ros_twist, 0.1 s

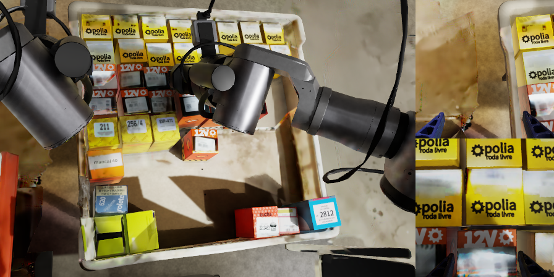R 464 -10 97, 50 6 -87, 13 -99 0, 56. L 444 255 188, 56 0 -83, 0 -100 1, 70. Camera 139 210 845, 23 -31 -92, -7 -95 31

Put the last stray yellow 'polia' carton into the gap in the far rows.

right_twist: {linear: {x: -0.006, y: -0.022, z: 0.059}, angular: {x: 0.00, y: 0.00, z: 0.00}}
right_gripper: {position: 0.070}
left_twist: {linear: {x: 0.000, y: 0.000, z: 0.000}, angular: {x: 0.00, y: 0.00, z: 0.00}}
left_gripper: {position: 0.070}
